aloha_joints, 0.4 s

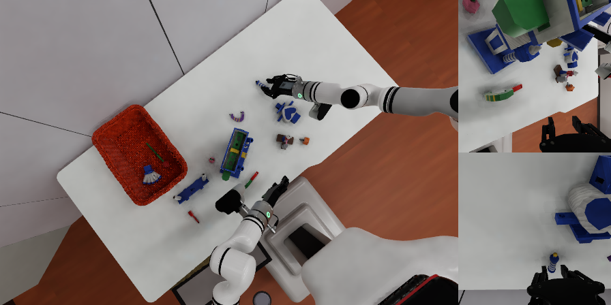R joints 53 90 8 47 -32 -2 139, 550 -224 32, 66 22 -72, -30 95 2, 29. L joints -18 -107 -66 -104 -61 71 -227, 259 -27 100, 8 -68 -73, 5 -73 68, 39. Camera 381 80 825, 8 -6 -100, -61 -79 0
[-0.310, -1.875, -1.152, -1.812, -1.065, 1.236, -3.969, 0.62, 0.930, 1.563, 0.136, 0.826, -0.550, -0.028, 2.426, 0.47]

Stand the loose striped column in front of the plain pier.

[-0.310, -1.875, -1.152, -1.812, -1.065, 1.236, -3.969, 0.65, 0.908, 1.636, 0.220, 0.704, -0.591, 0.042, 2.382, 0.46]
